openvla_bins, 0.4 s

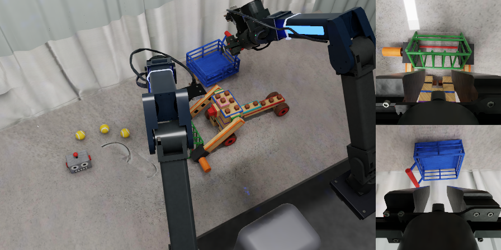R 153 -256 1222, -33 3 94, -87 37 -31, 32. L -22 -15 1125, 27 47 84, -44 -72 54, 41. Camera 1037, -1 -59 -81

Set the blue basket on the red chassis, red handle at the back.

146 110 165 139 125 126 95 127 123 120 128 128 128 127
